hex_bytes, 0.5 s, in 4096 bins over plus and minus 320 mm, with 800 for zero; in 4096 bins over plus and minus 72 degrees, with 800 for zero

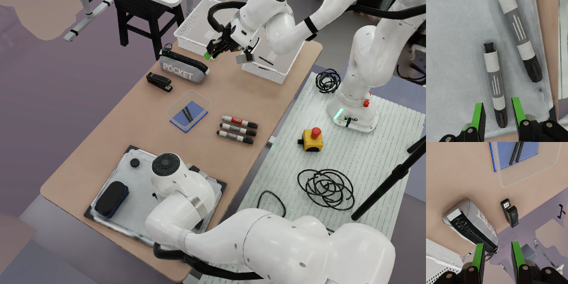R -6 947 972, -59 81 4, -66 -45 -60, 36. L -109 1073 394, 1 100 -1, 85 -1 -53, 38. Camera 1151, 0 85 53, 100 0 0

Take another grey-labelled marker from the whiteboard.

80080080080080080095C7F98019128008008009C2
